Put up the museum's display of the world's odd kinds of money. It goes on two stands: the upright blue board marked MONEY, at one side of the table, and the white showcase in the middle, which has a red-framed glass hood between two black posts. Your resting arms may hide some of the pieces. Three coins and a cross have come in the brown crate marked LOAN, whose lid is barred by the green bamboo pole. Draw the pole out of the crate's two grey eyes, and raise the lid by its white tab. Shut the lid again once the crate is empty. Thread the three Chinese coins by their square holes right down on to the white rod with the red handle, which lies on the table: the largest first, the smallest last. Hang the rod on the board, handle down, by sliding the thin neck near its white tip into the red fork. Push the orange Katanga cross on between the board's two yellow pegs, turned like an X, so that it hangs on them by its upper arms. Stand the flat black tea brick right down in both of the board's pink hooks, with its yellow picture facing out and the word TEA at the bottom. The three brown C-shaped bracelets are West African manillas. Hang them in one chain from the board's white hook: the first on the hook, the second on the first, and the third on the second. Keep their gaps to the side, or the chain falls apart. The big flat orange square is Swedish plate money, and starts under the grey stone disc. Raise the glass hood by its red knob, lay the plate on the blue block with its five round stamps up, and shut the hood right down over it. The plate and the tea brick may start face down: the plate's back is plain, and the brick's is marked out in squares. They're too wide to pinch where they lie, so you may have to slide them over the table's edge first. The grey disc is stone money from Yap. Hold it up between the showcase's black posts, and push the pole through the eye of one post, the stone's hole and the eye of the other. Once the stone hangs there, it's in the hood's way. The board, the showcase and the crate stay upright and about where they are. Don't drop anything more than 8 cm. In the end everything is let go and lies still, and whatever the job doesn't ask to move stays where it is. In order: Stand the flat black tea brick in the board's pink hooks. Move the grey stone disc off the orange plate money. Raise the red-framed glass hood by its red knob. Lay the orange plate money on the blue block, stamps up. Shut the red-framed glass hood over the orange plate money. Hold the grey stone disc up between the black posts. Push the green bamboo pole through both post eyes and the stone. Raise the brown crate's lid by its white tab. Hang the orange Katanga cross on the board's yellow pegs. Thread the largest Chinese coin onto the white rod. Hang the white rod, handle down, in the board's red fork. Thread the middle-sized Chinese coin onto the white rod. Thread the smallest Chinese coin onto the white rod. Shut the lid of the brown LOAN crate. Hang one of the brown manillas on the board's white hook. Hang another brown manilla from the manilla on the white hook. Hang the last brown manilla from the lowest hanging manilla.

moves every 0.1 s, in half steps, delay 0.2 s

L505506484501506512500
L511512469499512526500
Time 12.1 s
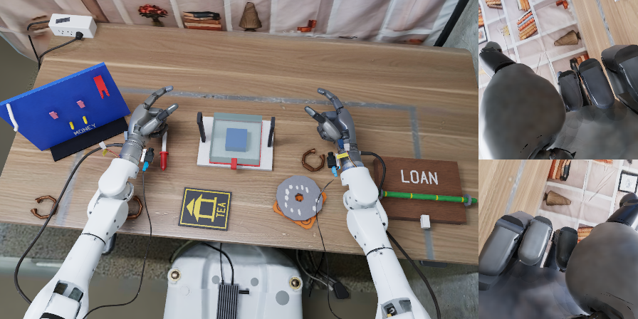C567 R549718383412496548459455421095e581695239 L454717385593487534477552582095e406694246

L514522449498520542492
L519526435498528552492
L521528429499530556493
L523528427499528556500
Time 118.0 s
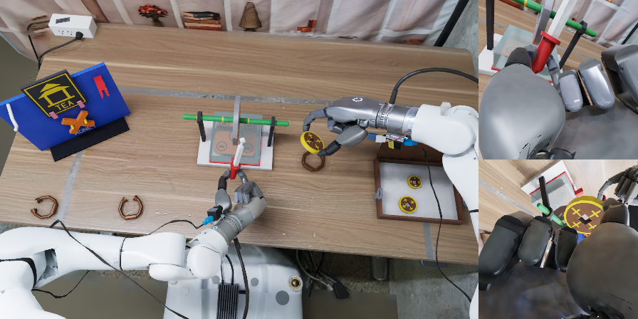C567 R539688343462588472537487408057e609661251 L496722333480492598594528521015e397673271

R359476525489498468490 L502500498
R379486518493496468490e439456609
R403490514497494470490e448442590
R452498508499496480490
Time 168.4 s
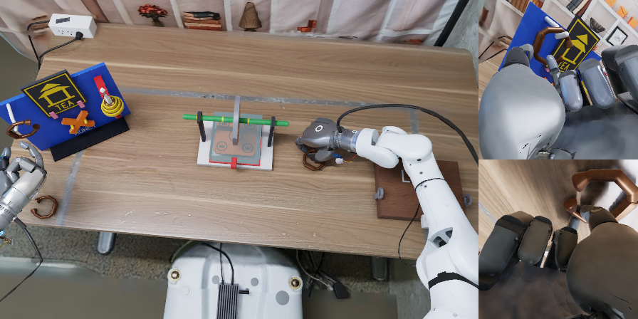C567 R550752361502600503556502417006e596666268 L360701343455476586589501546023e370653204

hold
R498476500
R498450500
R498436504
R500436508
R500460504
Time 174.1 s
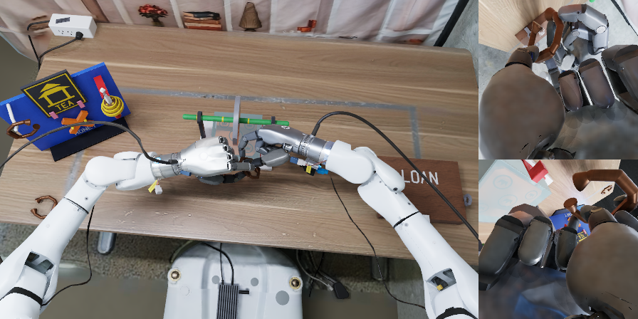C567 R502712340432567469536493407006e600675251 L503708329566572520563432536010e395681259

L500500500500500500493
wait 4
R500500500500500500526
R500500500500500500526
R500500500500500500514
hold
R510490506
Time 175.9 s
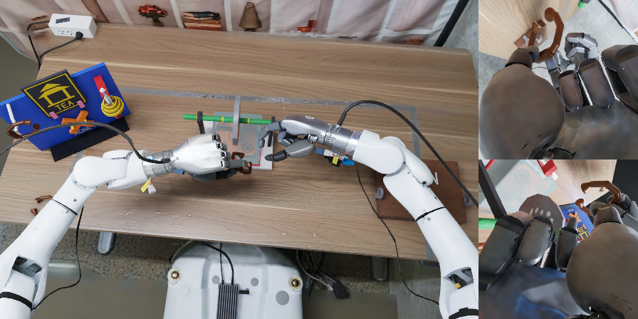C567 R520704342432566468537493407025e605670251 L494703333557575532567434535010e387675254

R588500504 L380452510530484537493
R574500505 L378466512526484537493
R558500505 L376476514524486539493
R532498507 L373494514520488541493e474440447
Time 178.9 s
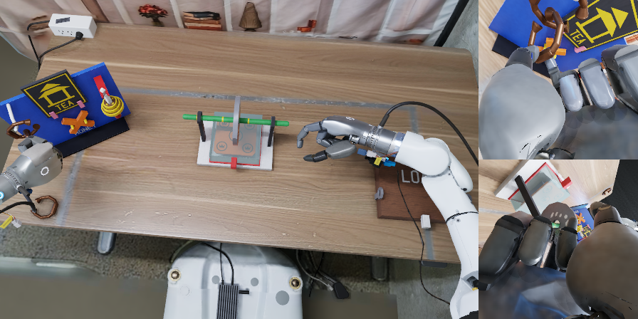C567 R539704342432567469536493407025e607667249 L372708345447544573581498559010e372661208

L496506508
L496504506
L496506508
L496508510
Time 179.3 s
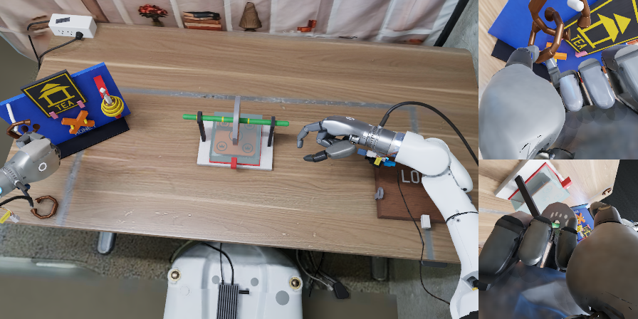C567 R539704342432567469536493407025e607667249 L370708346447543573581498559010e372661211

L498514510
L499516512
L498518510
L496516510
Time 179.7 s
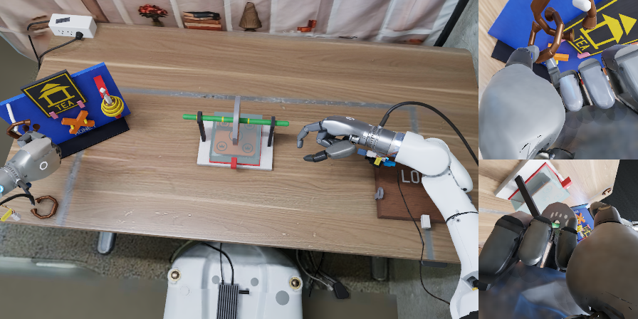C567 R539704342432567469536493407025e607667249 L370711348447543573581498559010e372661212

L498510506
hold
hold
hold
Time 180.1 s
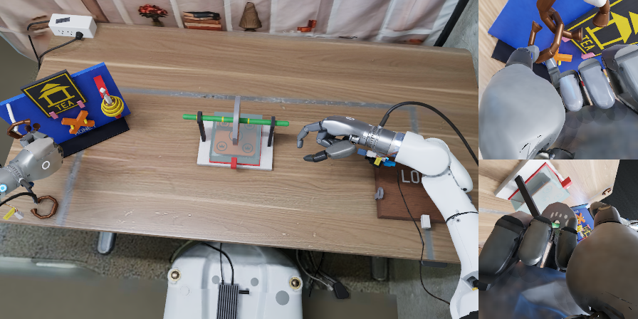C567 R539705342432567469536493407026e607667249 L369713349447543573581498559010e372662213

hold
L500498500500500500519
L500498500500500500519
L500500500500500500512
hold
L509492486
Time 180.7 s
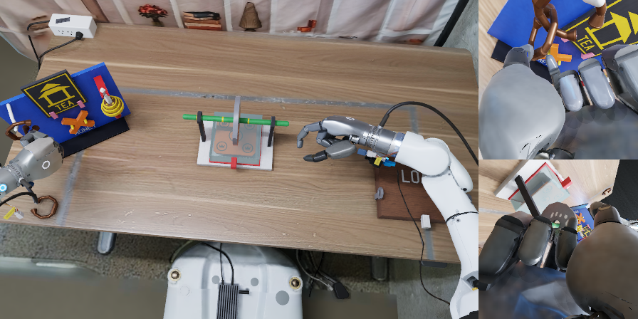C567 R539704342432567469536493407026e607667249 L369713350447543573581498559023e372662213

L521484473
L520492461498492496500
L516502455496484492500
L498526460493468482500
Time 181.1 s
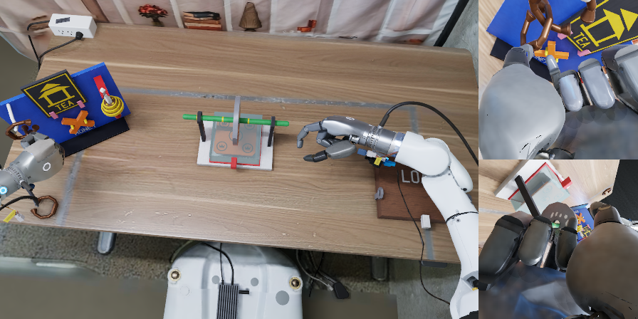C567 R539704342432567469536493407026e607667249 L372710346446544572579498561023e373663210

L484544467491454476500
L477554471491450474500
L481550475493452472500
L481550475493450472500
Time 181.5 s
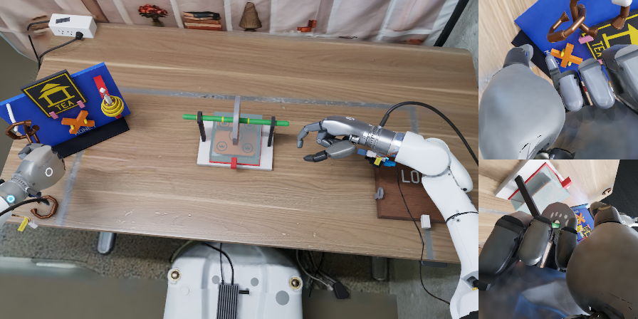C567 R539704342432567469536493407026e607667249 L368718338435556551557493582023e379671205

L481550477491450472500
L483552477491450472500e539546512
L479552477491450472500e539542514
L479554475491450474500
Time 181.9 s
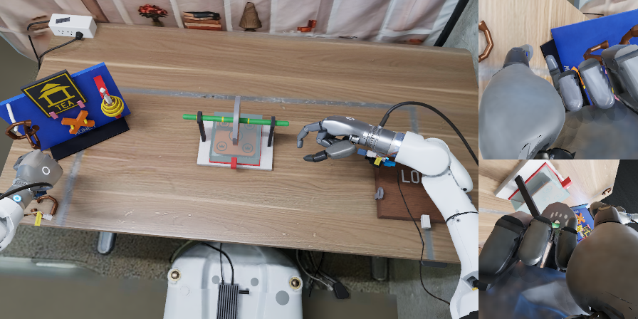C567 R539704342432567469536493407026e607667249 L364729332434571522522491597023e387682206

L479554477491450472500
L487542485495458476500
L487532489495468482500
L498518496498484490500
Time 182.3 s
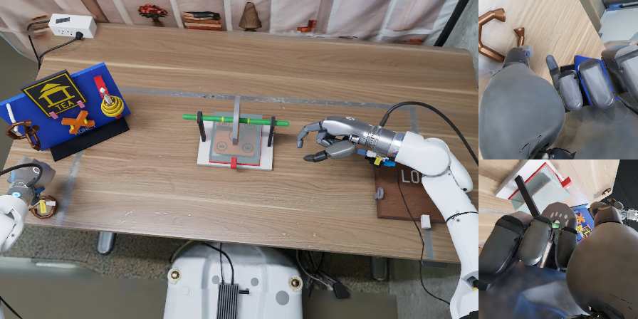C567 R539704342432567469536493407026e607667249 L358739327444582495487497599024e394689210

L502506502500494496500
L504502502
hold
hold
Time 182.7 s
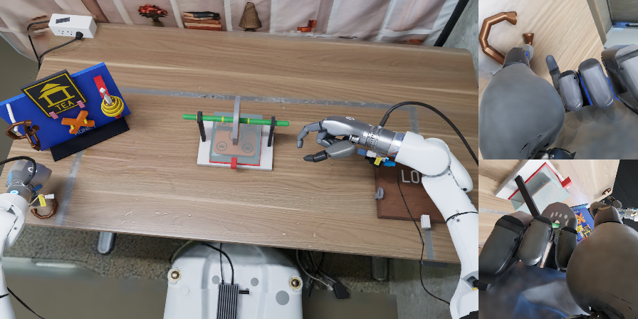C567 R539704342432567469536493407026e607667249 L358741326448585490480499598024e397692212

hold
L502516498
L502528500
L502542498
L502548496
L502540494
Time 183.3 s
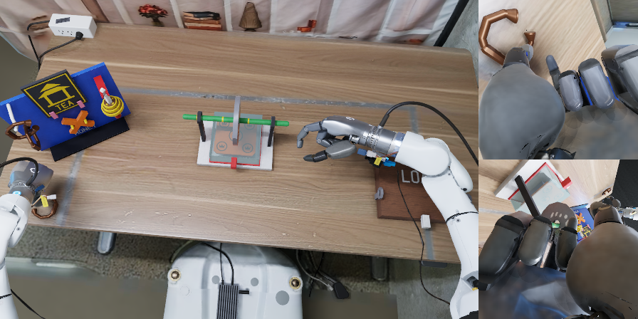C567 R539704342432567469536493407026e607667249 L358745327448585491480498598024e398692212

L502530494
L500518498500498500494
L500516496500498500494
L502514498500500500488
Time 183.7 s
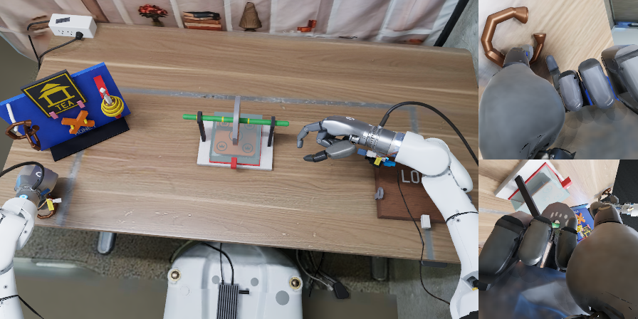C567 R539704342432567469536493407026e607667249 L358751327448585491479498598022e399693212

L500512496498500500490
L500508496498500500489
L500504498500500500493
hold
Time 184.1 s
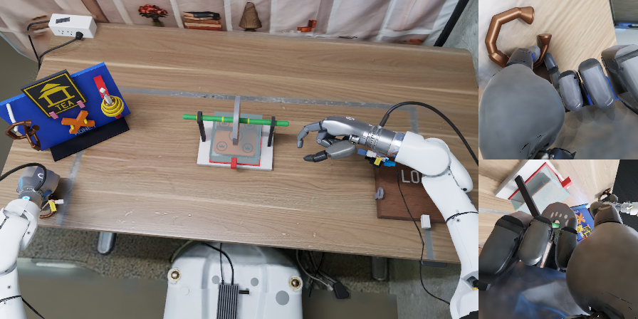C567 R539704342432567469536493407026e607667249 L358752326448585490479498598006e400693211

hold
L498502498
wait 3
L498476498
L500450498
L498436504
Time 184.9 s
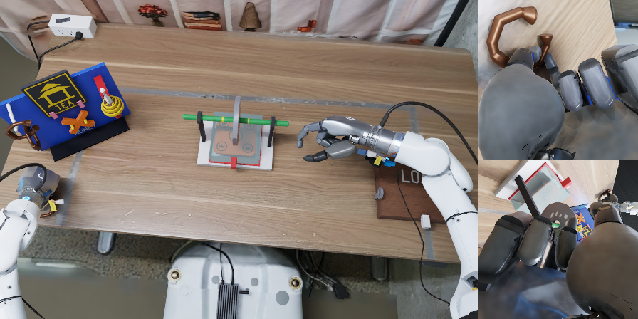C567 R539704342432567469536493407026e607667249 L359752326449585490479499598006e399693211

L498436506
L498460504e484490499
L498478506e488492499
L498494502
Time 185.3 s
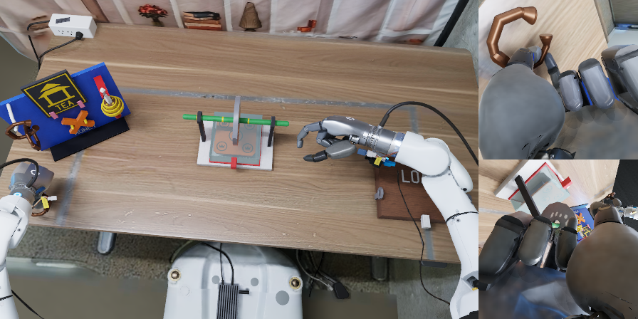C567 R539704342432567469536493407026e607667249 L358742326449585490479498598006e398692211

L504498502
L504496504
L502496504
L502496504
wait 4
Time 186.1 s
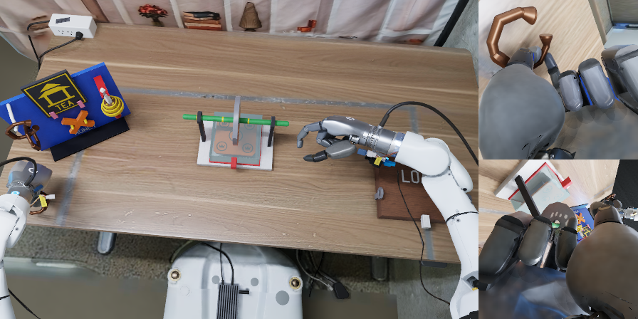C567 R539704342432567469536493407026e607667249 L358741326448585490479498598006e396691210

L504494490503506488497
L509488480507510478497
L502476460510514465497
L510470450514518453497
L501462442514514451497
L505462438512512449497
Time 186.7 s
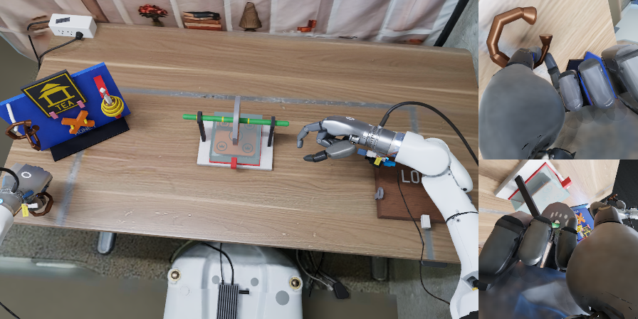C567 R539704342432567469536493407026e607667249 L365735322473596505491493599006e392687207

L509458442510510448497
L511458443508508448497
L514458447506504446497e455442486
L516460449501502444497e455438486
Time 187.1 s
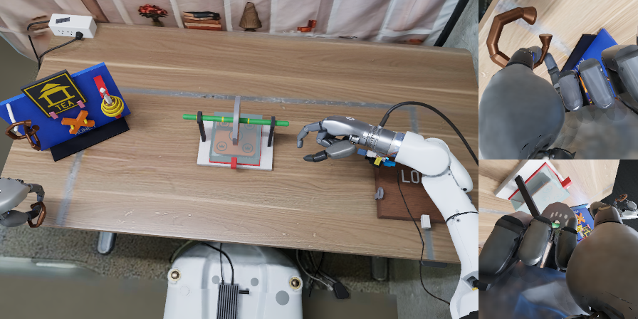C567 R539704342432567469536493407026e607667249 L370724312513598515496485599006e385679204

L516472451495500444497
L518480457491496444497
L515484467487492445497
L513490471486490447497
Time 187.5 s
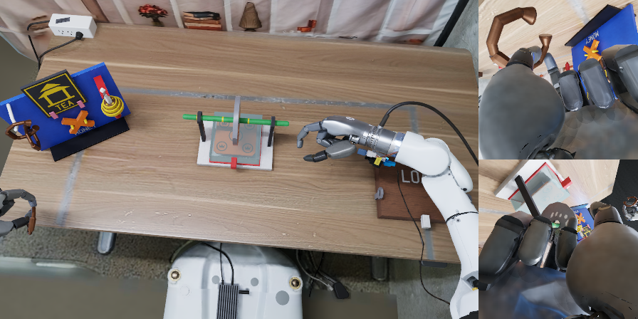C567 R539704342432567469536493407026e607667249 L374711306553582520488483598006e378670203

L507498482484488447497
L506500490480486447497
L502504502478484449497
L500502508478484449497e509504478
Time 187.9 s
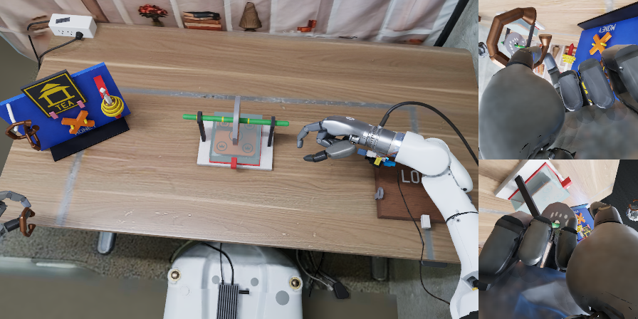C567 R539704342432567469536493407026e607667249 L375705305580556522474498597006e376666201

L497502516478484449497e509506480
L491500522478482449497
L489504529478480451497
L487508529476478451497
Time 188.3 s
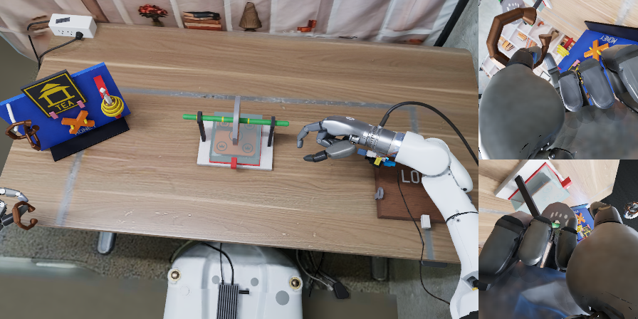C567 R539704342432567469536493407026e607667249 L373703309592527528466524591006e377665198

L485510533476478451497
L484512535476478451497
L482514539474476453497
L482516541474476455497
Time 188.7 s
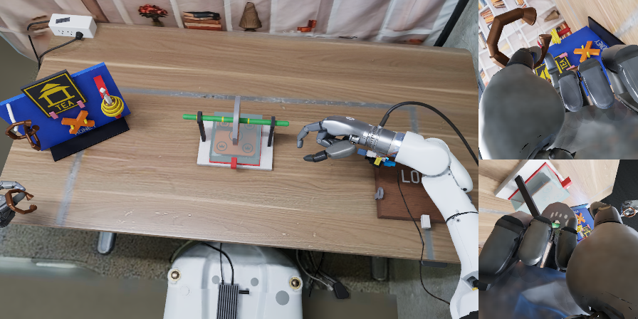C567 R539704342432567469536493407026e607667249 L368705317591498542465551578006e377663195

L484518541474476455497
L484520543474476455497
L484522543474476457497
L482522545474474459497
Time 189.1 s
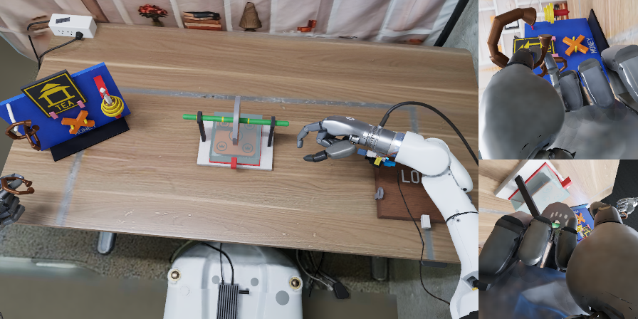C567 R539704342432567469536493407026e607667249 L363709326577479561474576560006e376661194

L482522545474472459497
L484520547476472459497
L484520547476472459497
L484522547476472459497
